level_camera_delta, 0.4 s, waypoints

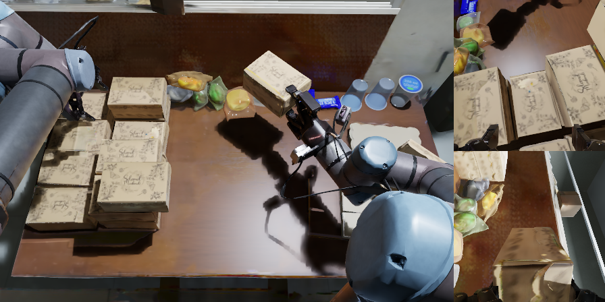R 162 730 568, -51 -5 86, 4 -100 -3, 73. L -321 732 540, 39 92 1, -21 10 -97, 87. Camera 947, 1 87 49, 100 -1 0

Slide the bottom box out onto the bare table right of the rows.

R500500500500500500499 L516555502523564509501
